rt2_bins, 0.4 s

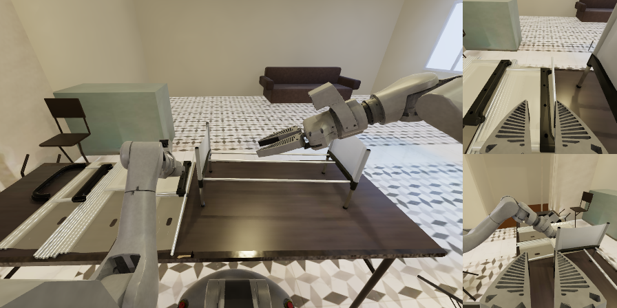R 218 -63 355, 17 87 -45, 98 -20 0, 50. L 442 269 115, 76 7 -65, 9 -100 0, 50. Base. Camera -236 27 596, 87 0 -50, 0 -100 1

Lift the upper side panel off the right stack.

0 128 128 128 128 128 128 149 128 128 128 128 128 128 149 136 127 128
